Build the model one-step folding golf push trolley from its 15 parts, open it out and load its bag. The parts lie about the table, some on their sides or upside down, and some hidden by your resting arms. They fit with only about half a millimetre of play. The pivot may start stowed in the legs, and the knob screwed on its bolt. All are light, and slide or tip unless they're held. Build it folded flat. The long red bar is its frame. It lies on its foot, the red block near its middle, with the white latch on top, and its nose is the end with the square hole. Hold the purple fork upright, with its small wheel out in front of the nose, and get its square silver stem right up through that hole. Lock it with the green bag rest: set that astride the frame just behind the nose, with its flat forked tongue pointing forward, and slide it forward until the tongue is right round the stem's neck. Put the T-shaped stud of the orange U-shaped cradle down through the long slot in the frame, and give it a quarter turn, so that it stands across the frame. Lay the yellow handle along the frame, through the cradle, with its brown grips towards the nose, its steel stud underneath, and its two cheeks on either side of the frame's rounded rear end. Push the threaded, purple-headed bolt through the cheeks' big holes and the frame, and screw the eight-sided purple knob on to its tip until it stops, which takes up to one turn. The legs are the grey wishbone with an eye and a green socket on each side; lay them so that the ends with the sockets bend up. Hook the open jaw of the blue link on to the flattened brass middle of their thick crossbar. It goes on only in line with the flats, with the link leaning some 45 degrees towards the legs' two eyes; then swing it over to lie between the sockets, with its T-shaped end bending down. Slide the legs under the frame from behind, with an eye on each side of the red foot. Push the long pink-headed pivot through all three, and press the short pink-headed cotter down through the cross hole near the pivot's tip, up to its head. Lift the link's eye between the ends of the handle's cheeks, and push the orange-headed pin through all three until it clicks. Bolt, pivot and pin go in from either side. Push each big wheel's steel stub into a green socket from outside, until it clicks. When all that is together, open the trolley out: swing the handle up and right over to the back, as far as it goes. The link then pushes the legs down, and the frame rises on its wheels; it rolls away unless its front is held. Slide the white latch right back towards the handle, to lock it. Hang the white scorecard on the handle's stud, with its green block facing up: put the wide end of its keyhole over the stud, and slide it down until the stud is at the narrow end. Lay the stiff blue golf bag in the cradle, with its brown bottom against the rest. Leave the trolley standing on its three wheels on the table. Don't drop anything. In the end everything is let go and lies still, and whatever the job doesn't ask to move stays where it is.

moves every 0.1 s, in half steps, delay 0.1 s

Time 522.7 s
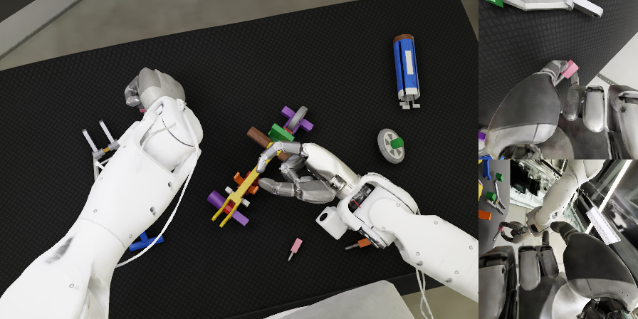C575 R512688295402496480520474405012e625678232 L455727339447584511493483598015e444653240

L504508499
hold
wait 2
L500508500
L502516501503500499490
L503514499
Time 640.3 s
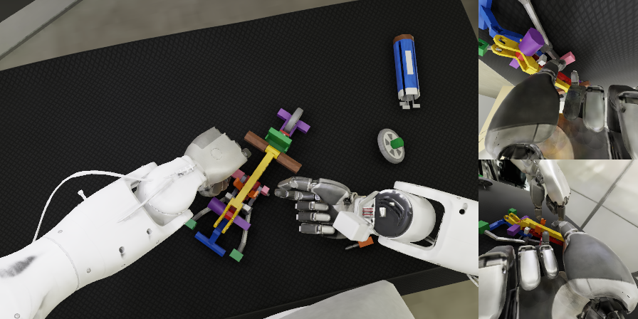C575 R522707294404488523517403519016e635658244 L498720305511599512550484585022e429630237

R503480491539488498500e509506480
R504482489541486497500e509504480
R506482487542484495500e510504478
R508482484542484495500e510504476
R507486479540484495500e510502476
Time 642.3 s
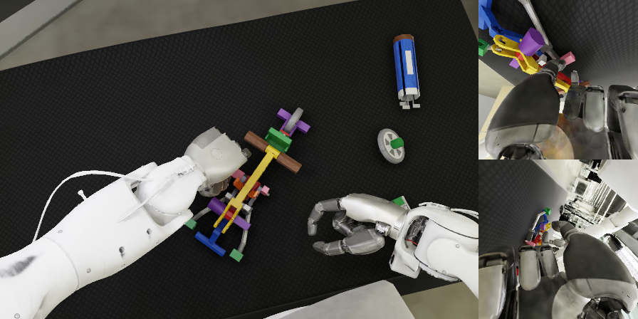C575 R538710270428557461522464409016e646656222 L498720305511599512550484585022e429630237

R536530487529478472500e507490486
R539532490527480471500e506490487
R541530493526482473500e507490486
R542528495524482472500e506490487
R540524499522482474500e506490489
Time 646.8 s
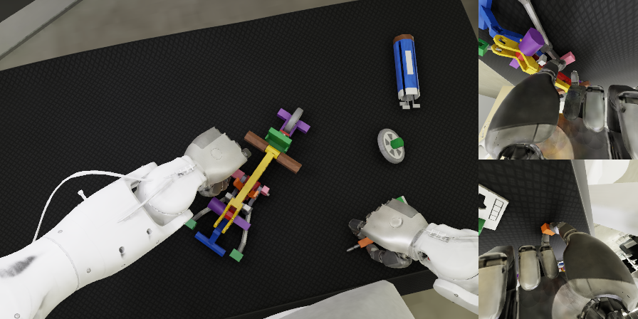C575 R564731270492599491546495411010e649650218 L498720305511599512550484585023e429630237

R500476500
R500478500
R500478500
R500474500e507464522
R502476501e507464522
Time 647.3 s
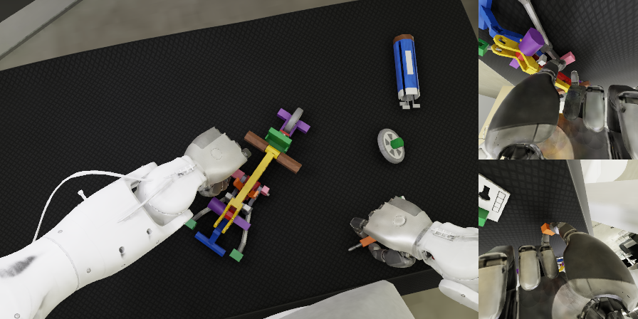C575 R564725270492599490545495411010e650646220 L498720305511599512550484585023e429630237

R502488501
hold
hold
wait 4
R497500501e500500500
R492502499499500504493e498506499
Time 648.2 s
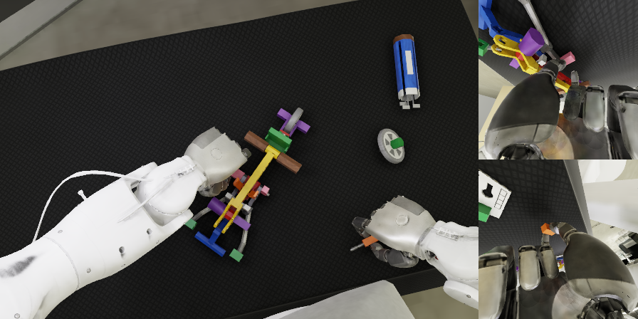C575 R564723270492599491546495411010e651643222 L498720305511599512550484585023e429630237

R484502499497500508493e496512499
R473502497498498512493e496518501
R465502498497498516493e493524502
R454502497495498520493e490530503
R442500495497496522493e487534506
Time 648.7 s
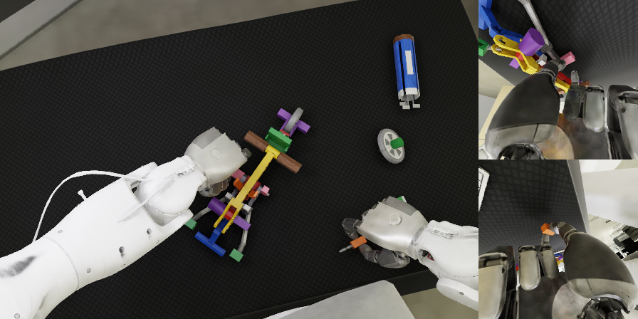C575 R556724269480597487547498412010e649648223 L498720305511599512550484585023e429630237

R433496492496492524493e483538511
R423492490497490528493e480542516
R415488488498488531493e473542522
R406482484498484531493e469544529
R401478481498480529493e464544538
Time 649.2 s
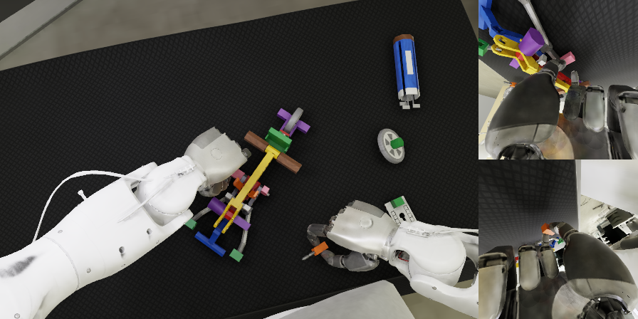C575 R535722266457588481555509417009e643658228 L498720305511599512550484585023e429630237

R397472473500476530493e458538547
R397470467502474530493e456532555
R402468460505470529493e449526561
R408468454506464525493e446518566
R418472450507462522493e441508573
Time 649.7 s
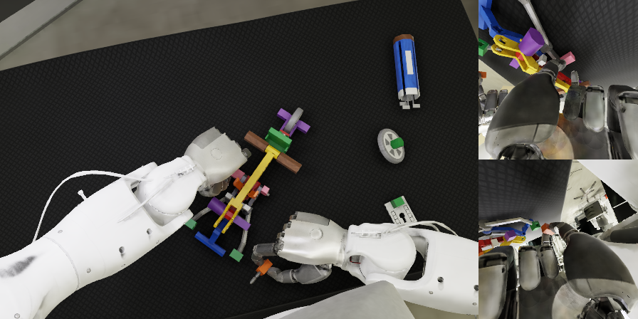C575 R509715255442575468571527435009e630666242 L498720305511599512550484585023e429630237

R429478448511460518493e440496577
R444486447514458515493e437484578
R461496448518456510493e438472576
R477508456520456505493e437462573
R494518468521458501493e438450570
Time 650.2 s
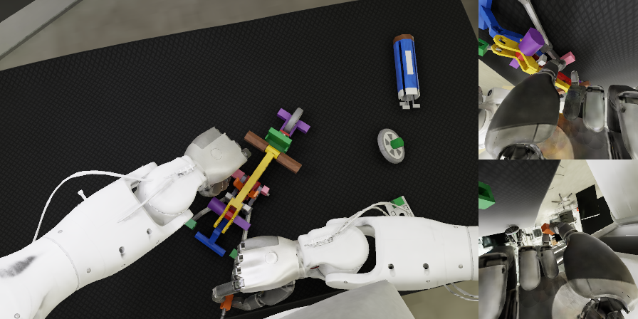C575 R496713241449573455586542471009e614661262 L498720305511599512550484585023e429630237

R510526482522458497493e440442564
R526532498525460494493e442434558
R537536515527464490493e445428549
R546536531527466488493e448424541
R553534548528468486493e452422534
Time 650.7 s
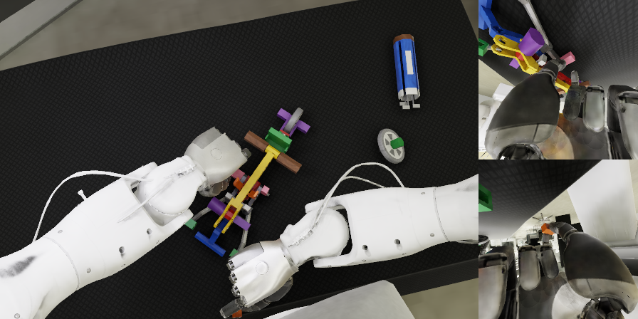C575 R504722242470586458592538513009e599644276 L498720305511599512550484585023e429630237

R559528561529472484493e455422525
R563522570527476484493e462424519
R561514576527478484493e464430511
R558506577524482485493e470436507
R553500573522484486493e474444502
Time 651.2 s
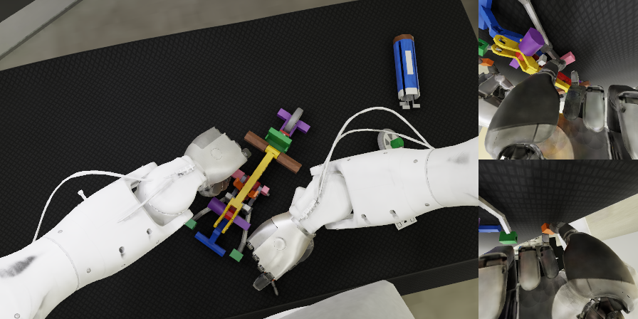C575 R520727260491597476590518540009e589626281 L498720305511599512550484585023e429630237

R546496564519488488493e479452499
R539494554515492488493e484460499
R528494541511494491493e488472498
R517496525508496496493e494484498
R509498511e498492499
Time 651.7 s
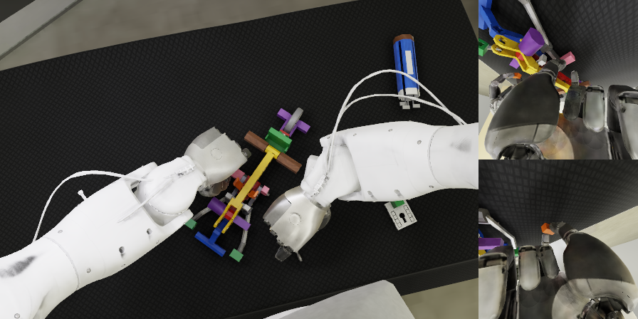C575 R529726272500599487588506548009e585617281 L498720305511599512550484585023e429630237

R502500505
R503500503
R503500503
R503500503
R503500503
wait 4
R499506502
R499514502
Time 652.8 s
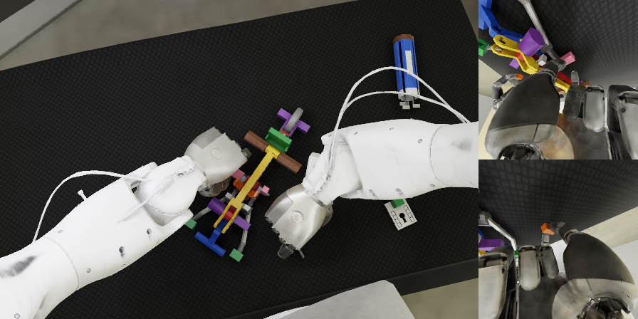C575 R529726273501599488587505548009e585616281 L498720305511599512550484585023e429630237

R501518498500502500493
R501518498
R500512500e485502501
R500508500e485498501
R500506500
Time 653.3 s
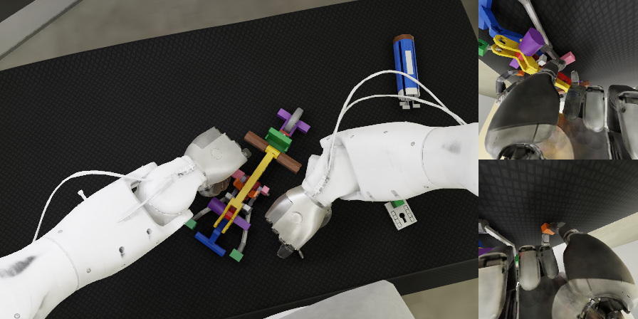C575 R529730273501599488588505548009e583618281 L498720305511599512550484585023e429630237

R501506498
hold
hold
R500500500500500500514
R500500500500500500513
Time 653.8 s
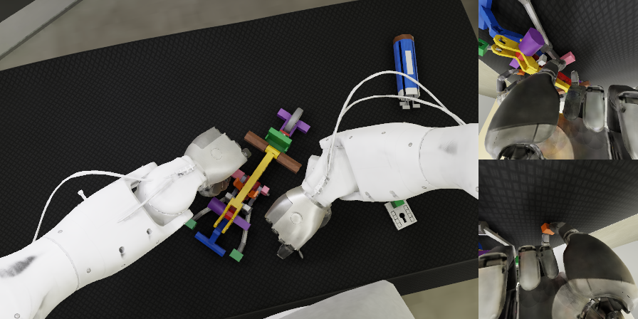C575 R530731272501599488588505547010e582619281 L498720305511599512550484585023e429630237

R500500500500500500509
hold
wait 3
R499488502
R499476504
R501474504
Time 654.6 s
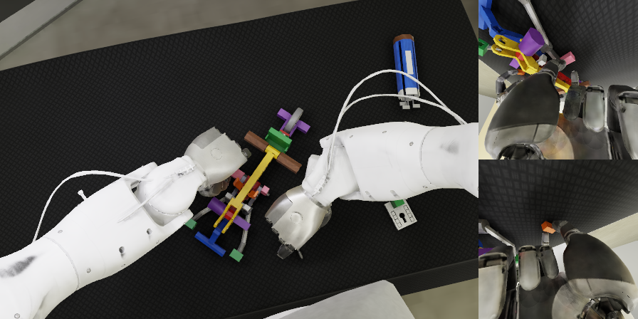C575 R529728273501599488588505548018e583617281 L498720305511599512550484585023e429630237

R501474504
R499472504
R499472504
R501484503e494482498
Re490490499
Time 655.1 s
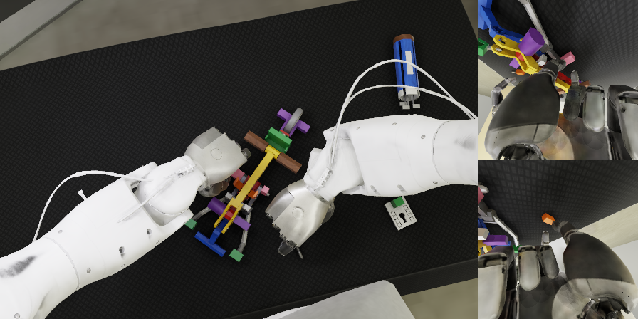C575 R530722274501599488588505547018e584612280 L498720305511599512550484585023e429630237

hold
hold
hold
R500492517502512501500e511492498
R509468565510542497500e535468491
R529438620515578493500e564440480
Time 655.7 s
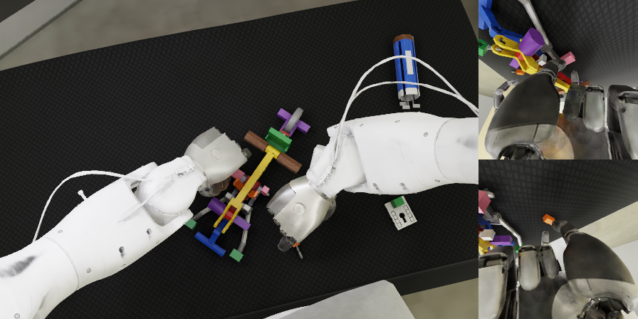C575 R530719280500600491594503534018e589607278 L498720305511599512550484585023e429630237

R552412655517604493500e586426464
R578396660516616495500e600424450
R594392638511614498500e602436438
R596404601504600501500e594452437
R583428560499576504500e572470444
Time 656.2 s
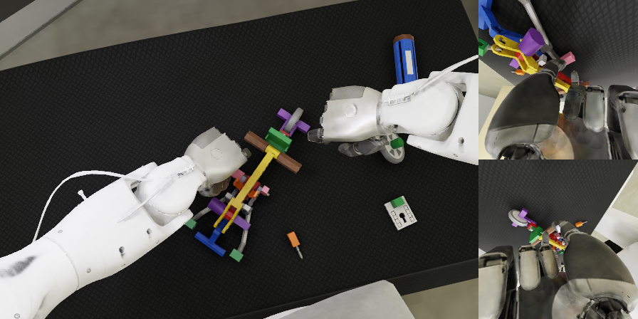C575 R550694316502600501578499438018e609592267 L498720305511599512550484585023e429630237

R552458528497544503500e544486464
R518484508499516502500e517496487
R502498501
hold
hold
